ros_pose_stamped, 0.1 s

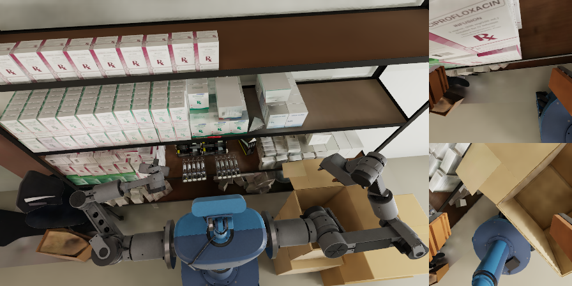R 225 -495 367, 30 4 -95, -68 -70 -24, 68. L 407 304 203, 46 20 -87, -10 -96 -28, 68. Camera -175 25 1278, 56 -4 -83, -9 -100 -1
right_pose: {position: {x: 0.2254, y: -0.4953, z: 0.3668}, orientation: {x: -0.912, y: 0.381, z: -0.133, w: 0.075}}
right_gripper: {position: 0.0680}
left_pose: {position: {x: 0.4067, y: 0.3042, z: 0.2029}, orientation: {x: -0.962, y: 0.082, z: -0.227, w: 0.125}}
left_gripper: {position: 0.0680}

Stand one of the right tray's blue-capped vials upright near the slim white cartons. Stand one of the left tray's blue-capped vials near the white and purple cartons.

left_pose: {position: {x: 0.3956, y: 0.2316, z: 0.1621}, orientation: {x: -0.963, y: 0.084, z: -0.247, w: 0.067}}
